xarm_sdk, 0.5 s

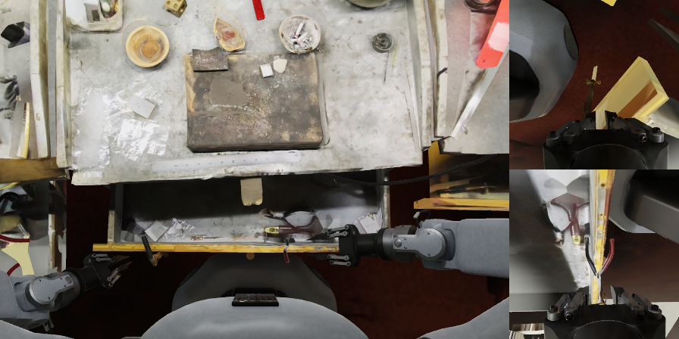R 194 -127 -68, -2 79 -61, -100 -3 0, 33. L 163 315 -169, 28 -44 -86, 84 54 0, 14. Camera 167 1 1112, 17 0 -98, 0 -100 0
right.set_servo_cartesian([194.4, -127.1, -68.2, 179.6, 52.3, -88.7])
right.set_gripper_position(311)
left.set_servo_cartesian([162.6, 314.7, -168.7, 179.7, 31.2, 122.3])
left.set_gripper_position(130)

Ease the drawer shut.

right.set_servo_cartesian([194.6, -126.9, -68.2, 179.7, 52.2, -88.7])
right.set_gripper_position(323)
left.set_servo_cartesian([160.8, 316.2, -174.1, 179.9, 30.2, 123.1])
left.set_gripper_position(115)
